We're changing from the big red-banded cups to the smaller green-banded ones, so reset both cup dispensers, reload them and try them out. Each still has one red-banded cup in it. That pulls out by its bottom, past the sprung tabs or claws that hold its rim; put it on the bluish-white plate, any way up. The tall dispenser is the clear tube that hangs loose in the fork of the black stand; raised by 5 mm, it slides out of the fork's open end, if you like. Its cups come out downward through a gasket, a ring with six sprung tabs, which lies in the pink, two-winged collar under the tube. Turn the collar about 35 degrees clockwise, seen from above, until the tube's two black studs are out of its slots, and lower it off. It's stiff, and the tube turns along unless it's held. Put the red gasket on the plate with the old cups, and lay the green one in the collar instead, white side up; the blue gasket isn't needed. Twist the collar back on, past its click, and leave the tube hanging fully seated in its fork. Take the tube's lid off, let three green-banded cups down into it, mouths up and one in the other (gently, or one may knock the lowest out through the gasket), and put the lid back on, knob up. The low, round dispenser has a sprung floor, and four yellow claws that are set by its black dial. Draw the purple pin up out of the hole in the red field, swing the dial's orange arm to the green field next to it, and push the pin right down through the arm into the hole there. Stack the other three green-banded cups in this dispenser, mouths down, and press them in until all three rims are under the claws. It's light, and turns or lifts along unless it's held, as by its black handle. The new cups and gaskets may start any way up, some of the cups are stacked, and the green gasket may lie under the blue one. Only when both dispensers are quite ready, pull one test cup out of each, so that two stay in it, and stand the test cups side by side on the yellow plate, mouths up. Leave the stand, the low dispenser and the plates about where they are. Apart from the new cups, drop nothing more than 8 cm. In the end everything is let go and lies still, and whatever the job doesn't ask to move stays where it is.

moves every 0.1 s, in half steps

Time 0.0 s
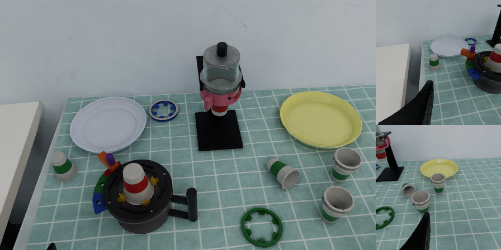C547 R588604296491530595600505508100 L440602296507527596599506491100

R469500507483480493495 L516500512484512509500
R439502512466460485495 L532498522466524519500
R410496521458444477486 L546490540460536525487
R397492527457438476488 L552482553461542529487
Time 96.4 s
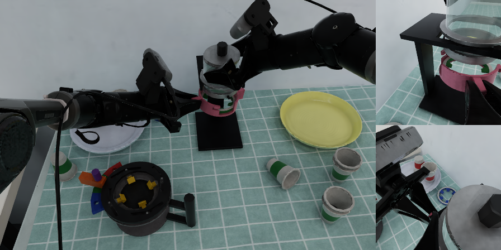C547 R510594382425551542548498588083 L502613376587532538540501408010

R501510498496500499475
R502510499498500499475
R501508498498500499488
R502508499498500499488
R502508499498500499488
R502508499
R502506499
R500506500
R500506500
R500504500
R501504502
R501504502
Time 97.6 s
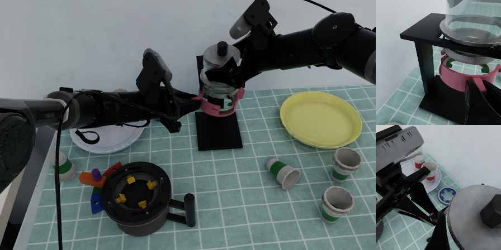C547 R510594382425551542548498588070 L502613376587532538540501408010

hold
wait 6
L500498500
L501496498500496500491
L501492498
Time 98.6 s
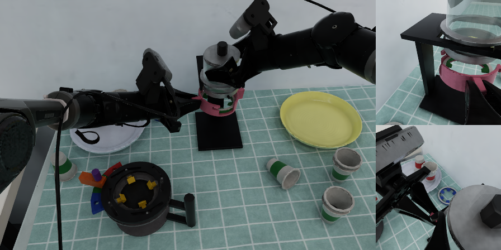C547 R510594382425551542548499588070 L502613376586532539541501409010

L503488497500494500491
L505484494
L506480492
L506480492
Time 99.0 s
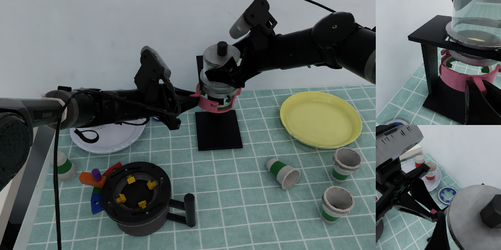C547 R510594382425551542548499588070 L501612377585532542544501410010

L506482492
L508484493
L510486493
L513484494
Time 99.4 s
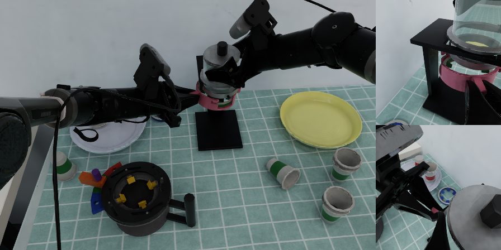C547 R510594382425551541548499588070 L501611377585532542545499411010

L513482494504502499491
L511480495507502496491
L509476495508502493491
L508476493509502489491
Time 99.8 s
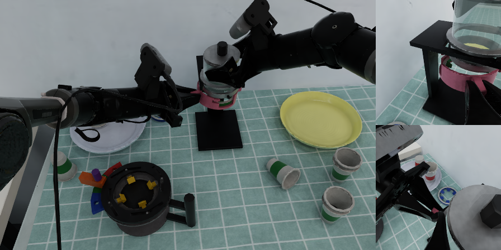C547 R510594382425551542548499588070 L502610377585531543545500411010

L510478491510504484491
L512476490511504482491
L512474490511504480491
L512474490509504483491
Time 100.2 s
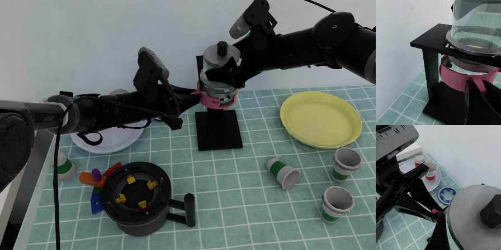C547 R510594382425551541548499588070 L502610377586525545546501411010

L512474490507506488491
L512474490505506490491
L512472490503506491491
L512472490504506493491
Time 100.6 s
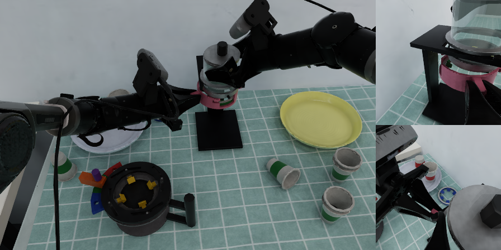C547 R510594382425551541548499588070 L502610377586523545546501411010

L510474491504506493491
L510476493504504493491
L508478493505504494491
L506482498
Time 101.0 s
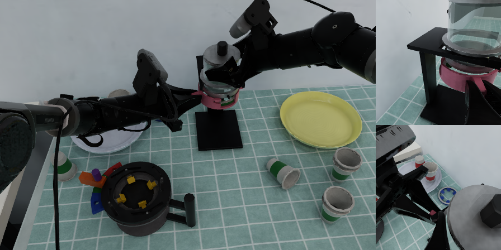C547 R510594382425551541548499588070 L502610376587521543544501410010

L504484499
L504484499
L504484499
L504486499
L502486499
L502488499
L502488499
L502488499
L502490499
L502492499
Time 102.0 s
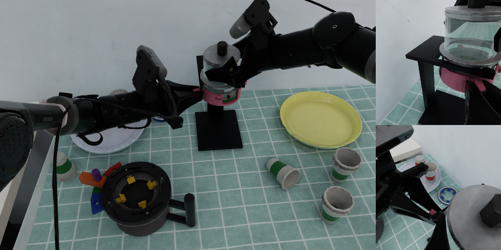C547 R510593382424551541548499588070 L503606376589518543543501410010

L499506502
L495516506
L497514505
L498514501499486504491
L501512496499474502491
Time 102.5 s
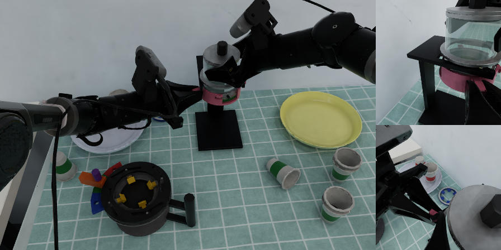C547 R510594382424551541548500588070 L503606376587518546546500411010

L504510493499466502491
L505510490499464502491
L505510490499464502491
L505510490499464502491
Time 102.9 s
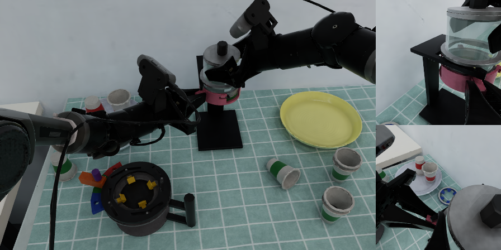C547 R510594382424551541548500588070 L504607374577517562563500422010

L505510490499464504491
L505510490497462503491
L507510489494462502491
L508508491494464502491
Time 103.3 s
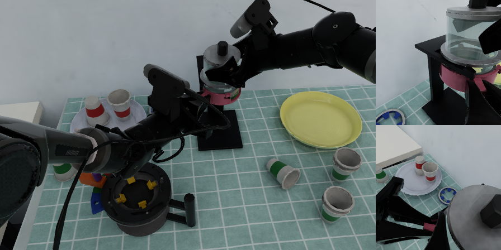C547 R510594382424551541548500588070 L506607372562517576577501437010

L508508491496464501491
L508510491496464501491
L508510491497464503491
L508510491495466504491
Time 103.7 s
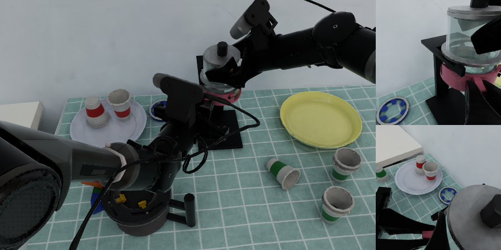C547 R510594381424551540546498589070 L507607371545518588589502454010

L506508494497478503491
R501498504 L505506496496490501491
R502500506499506502490 L506504498
R502498508499506502490 L508506500
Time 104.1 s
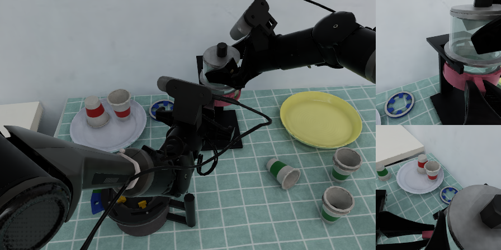C547 R510594381424551540545498589070 L507607370537519591592503461011

R502498508499506502490 L508506500
R502498508499506502490 L508504500
R502498506499506502490 L508504500
R502500506499506502490 L506504500
R502500506499506502490 L506504500
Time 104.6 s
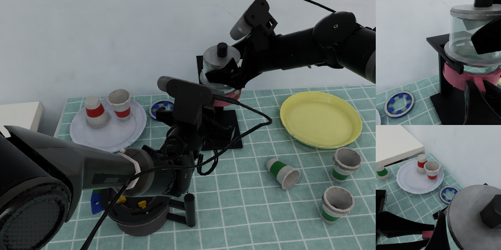C547 R510594381424551540545498589070 L507607370537519591592503461011

R502500506499506502490 L506504500
R502500506 L506504500
R502500506 L504504499
R500500506 L504504499
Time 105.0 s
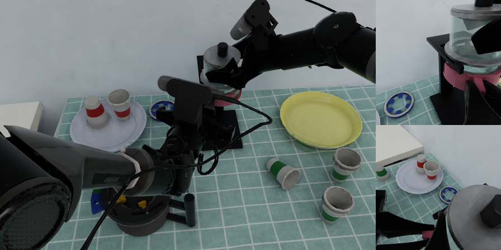C547 R510594381424551540546498589070 L507607370537519591592503461011

R500500506 L504504499
R500500506 L504504499
R500500506 L502504499
R500500506
R500500506
R500500506
R499500504
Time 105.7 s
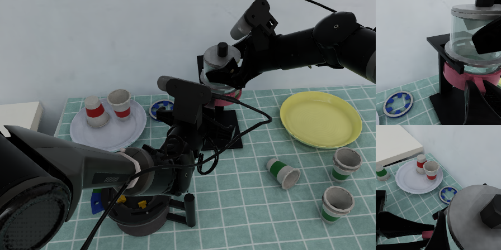C547 R510594381424551540546498589070 L507607370537519591592502461011

R499500504 L500504500500506500490
R499500504 L498504501500512500490
R499500504 L498504501501510502520
L497504497501508504520
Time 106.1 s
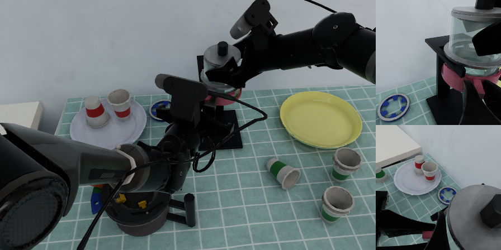C547 R510594382425551542548498588070 L508606371542517589591497458022

L496506495502504508514
L488520493498502513500
L484528495496502516500
L484530495496502516500
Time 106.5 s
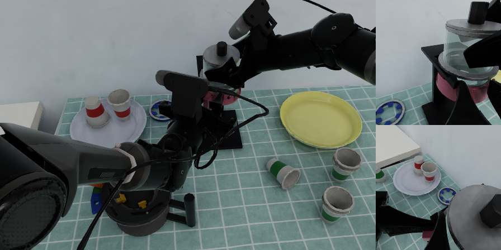C547 R510594382425551542548498588070 L509603372543514589590496457030

L487530491495502516500
L489528493496500514500
L490524495495500510500
R499500498498498501529 L491516499
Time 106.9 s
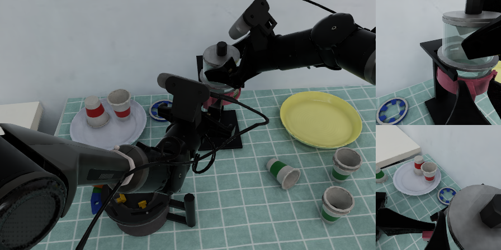C547 R510594382425551542548499588074 L509606370543517588590501456030

R499500498500498500529 L494510500
R500494500500498500519 L496504501
R500466500507500502500
R500464500507500502500
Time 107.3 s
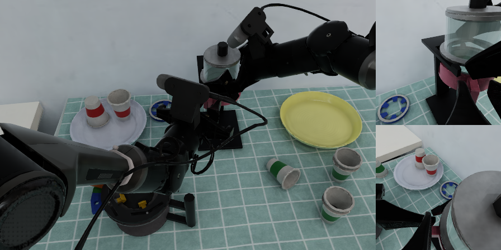C547 R510599381426554540548501588097 L508607370543519588590501456030

R501466502507500502500
R501470502505500503500
R501474502505500503500 L496498489
R501482502 L492496480498500501500
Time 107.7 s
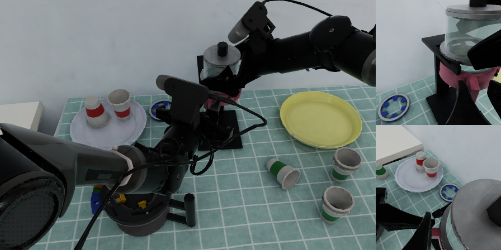C547 R510596381425553540547500588097 L507607370543519588590502456030

R511488496 L472460471490516514500
R522492489 L457422467481532527500
R551490474 L454396472467520523512
R573488459 L459390477458498513512
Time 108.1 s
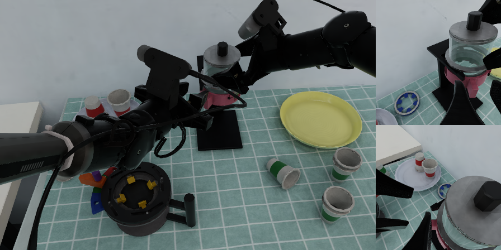C547 R515593379425552542548499588097 L500594365549535580584505446039

R588490454495502497500 L492408494458480494509
R561496469 L506436505471478486500
R561500469495504497500 L522444516472468477500
R575518452501520475496 L553454544494474495500
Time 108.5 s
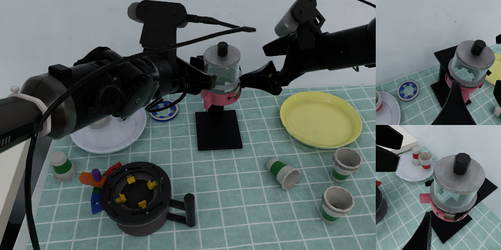C547 R528590373428554543551499586096 L501582367540546579591491459045

R593532434504534453500 L581460573514480512500
R606544428517550447487 L564484558518488518500
R604552424527554450489 L532500530510494512500
R598560416524562489487 L511504509
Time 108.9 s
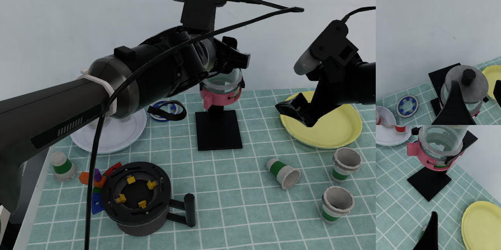C547 R545596359458566563568476570082 L510579374533542584593500464045

R592560411520568523492 L502502508
R588562410521556535495 L504500505
R558542436517536528500 L506502505
R552544425521522527500 L503502503
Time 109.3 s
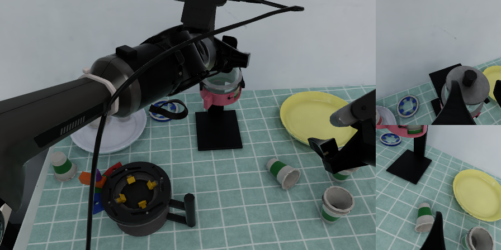C547 R558605345472555579588481544075 L510579375532543585593500464045

R553558406519500519500 L503500503
R559576386515486516500
R545584375498474521500
R529582370485468526500
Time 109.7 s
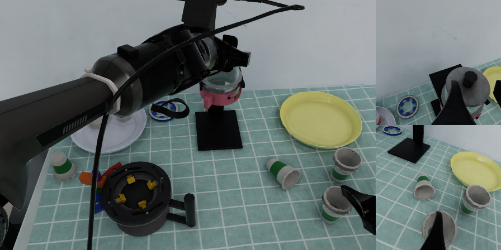C547 R570616330468549581589485544075 L510579375532542585594500465045

R505552408484476522500
R486528448490484516500
R485512479494492508500
R493508490495498506500
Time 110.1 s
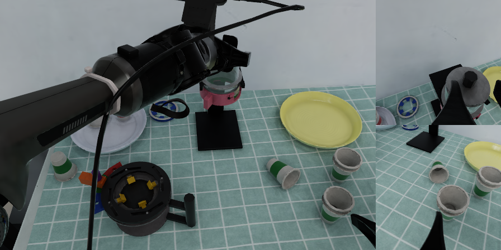C547 R571621320456549575585494553075 L510579375532542585594500465045

R493508490495498506500
R493510490
R493508492
R496506495
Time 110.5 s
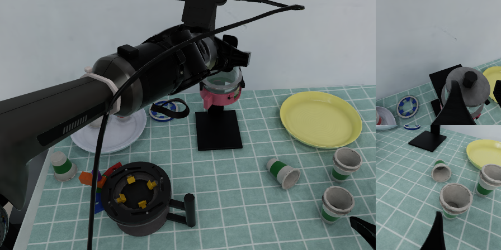C547 R571622319455550574585497553075 L510579375532542585594500465045

R497502497
hold
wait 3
R486508515500494500500 L508510512
R473516527498488501500 L515518523500498500500
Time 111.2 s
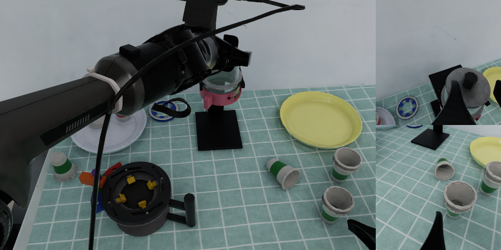C547 R569624319453551572583499555075 L511579377532542585594500465045

R468516539499486498500 L518524530
R471510549502488499500 L514526533
R475506547502490499500 L509520531
R477506542502490499500 L508512525502498501500
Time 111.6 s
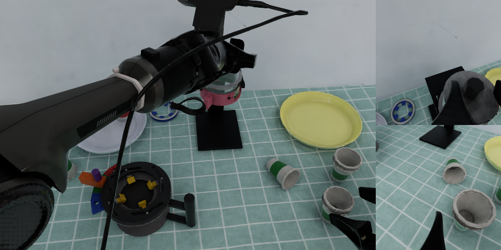C547 R564627324447552567579500562075 L514584381531543585594500466045

R481504535502492499500 L505504515502498501489
R485502527 L500500506502498499489
R491498519502498499489 L497496503500500500471
R496496516502498499489 L498496501501500502476
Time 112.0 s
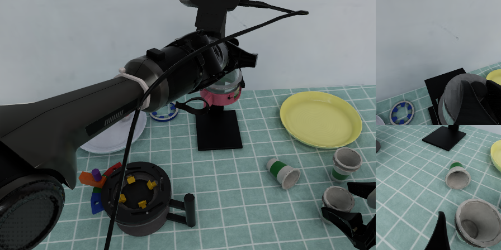C547 R561628327445552565577501564067 L514585383530543585594500467021

R500496513501500498495 L498496501502500501489
R502496512 L500498500502500499492
R502498508 L500498500502502499492
R503498510 L502498499501502502493
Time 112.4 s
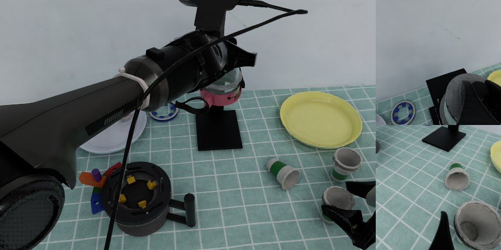C547 R561628328445552565576500564065 L514584383530543585594500467019

R502498508502500499477
R502498506502500499477
R501500502500500500489
R501500502500500500492
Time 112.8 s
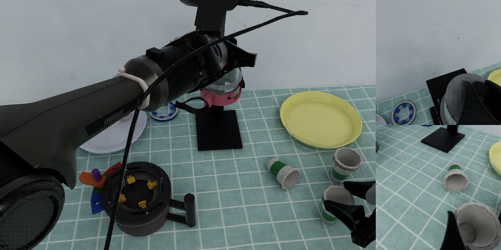C547 R561627328445552565577500564051 L514584383530543585594501467019

R501500502500500500492
R500500500500500500492
hold
hold
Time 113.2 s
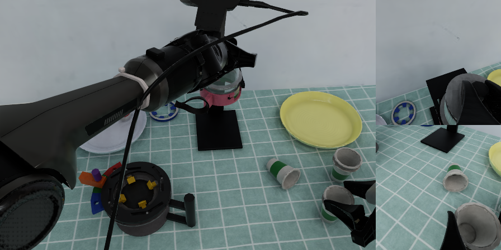C547 R562627329445552566577500564051 L514585383530543585594501466019

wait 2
R502478499 L501494502
R502454499 L501490502503500497490
R499436498 L501482504
R498428499 L501476504505500496490
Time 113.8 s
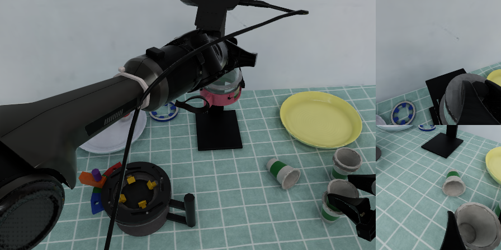C547 R562621329445552565577500564051 L514584383530543585594500466019

R499442502 L502470506507500496490
R500454506502500499490 L502468506506500494490
R485438526509506503490 L459454496511506488490
R468414547517514509490 L417444488516512483490
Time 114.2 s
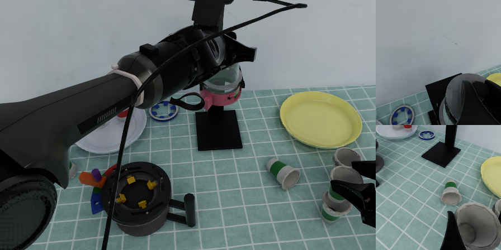C547 R560612331446551567577499564051 L512580383534539586593498464019

R450386568520522517490 L373464474519520481490
R443368580520528523490 L351486464522528483490
R435362587515528523490 L358536452526534490490
R428362587509524522490 L372572445530540497490
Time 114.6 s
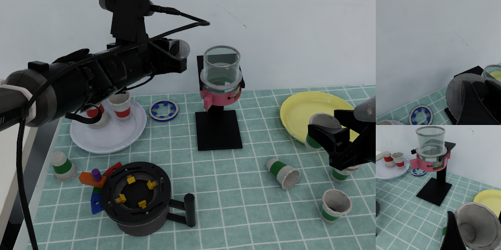C547 R549592345451537579585501553051 L487582377550526583586494450019

R420372587507514508490 L394600442538532495490
R414388587505506494490 L408614440540524488490
R406406589505502484490 L444578461528512489490
R402416591506500477490 L473534479517504493490
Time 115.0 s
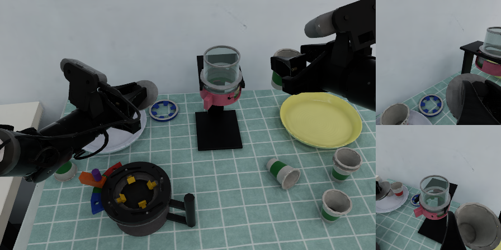C547 R534572362455535582587497549051 L474598369561511578579500438019

R402438591500500481490 L490500495507500496490
R402456589495500485490 L498496499
R403484580483498499490 L499502498
R406502575475494508490 L497502497
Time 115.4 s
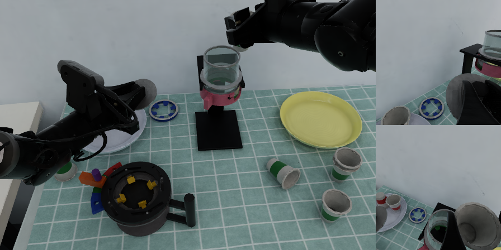C547 R517566379457540581587493549051 L474597369562508578578501438019

R438506544481494508490 L499504496
R467504514489494505490 L499504498
R489496499 L498504499
R495488497
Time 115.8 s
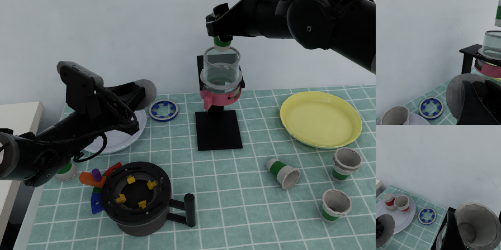C547 R511569383454545577586500551051 L474597369562508578578500438019

R497486497
R499488496
R499492496
R499492496
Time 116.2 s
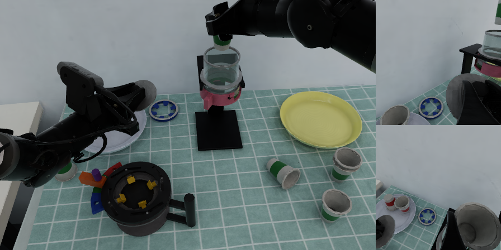C547 R511568383454545577586500551051 L474597369562508578579500438019

R499492498
R499494498
R499494498
R499494498
R499494498
R499494498
R500496500
R502496499
hold
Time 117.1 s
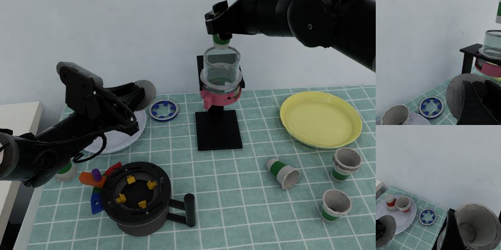C547 R511568382454545577586500552051 L474597369562508578579500438019

hold
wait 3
R498528501497500497490
R496552501494500495490
R497566503492502494490
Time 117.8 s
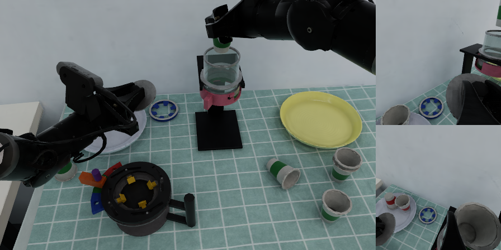C547 R511570382454546576586500552051 L474597369562508578579500438019

R495570504492500494490
R495568504492500494490
R495566504492500494490
R497558505492500494490
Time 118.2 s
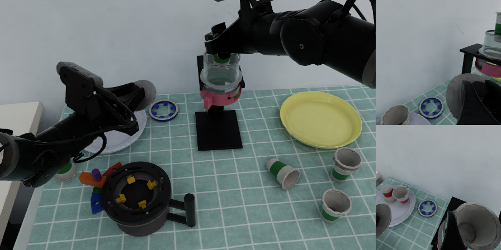C547 R511577382455550574586500552051 L474597369562508578579500438019

R497550505494500495490
R497536505
R497528505
R499524504
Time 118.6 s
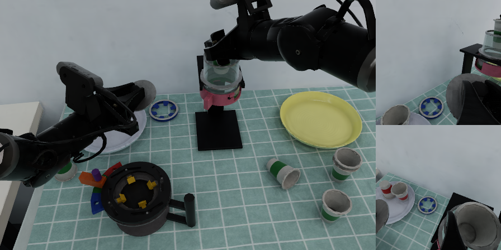C547 R511581382456552573586500552051 L474597369562508578579500438019

R499522504
R499522504499500498520
R499518502499500498520
R501512502499500498512
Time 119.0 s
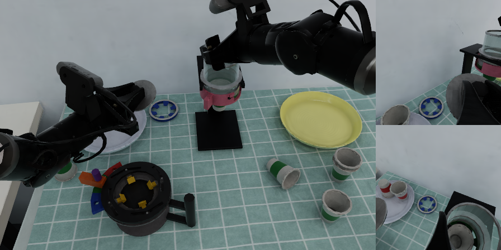C547 R511583382456552573586499552069 L474597369562508578579500438019

R501506502
hold
hold
hold
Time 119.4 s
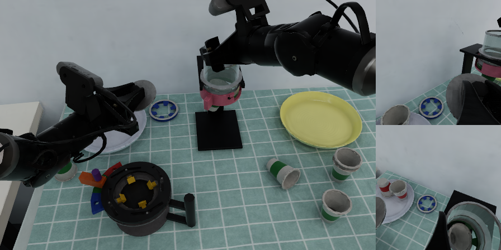C547 R511584382456552573586499552069 L474597369562508578579500438019

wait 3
R506488492
R511478482
R536484460499504496500
R559488440498506492500
R582510427499506490500
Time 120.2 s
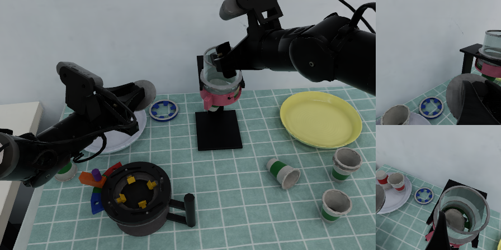C547 R517584375459555573586497551069 L474597369562508578579500438019

R596524425502506487500
R610548429501506491505
R622564433501508496505
R627576438501510504500
